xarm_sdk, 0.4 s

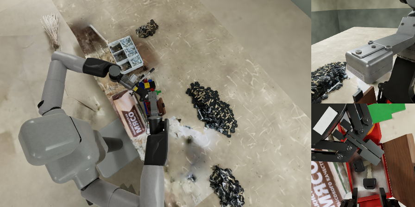R 426 -70 136, 16 29 -94, 86 -51 -1, 35. L 460 -9 201, 38 -89 -27, -92 -39 0, 0. Camera 336 -203 1046, 15 20 -97, 83 -56 1
right.set_servo_cartesian([425.7, -69.7, 136.2, -179.1, -19.4, 58.8])
right.set_gripper_position(425)
left.set_servo_cartesian([460.2, -9.3, 200.9, -179.3, -74.6, -67.6])
left.set_gripper_position(0)

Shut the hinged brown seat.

right.set_servo_cartesian([459.4, -82.0, 201.9, -180.0, -26.3, 53.0])
right.set_gripper_position(0)
left.set_servo_cartesian([428.5, 80.3, 211.4, -180.5, -67.1, -60.5])
left.set_gripper_position(838)
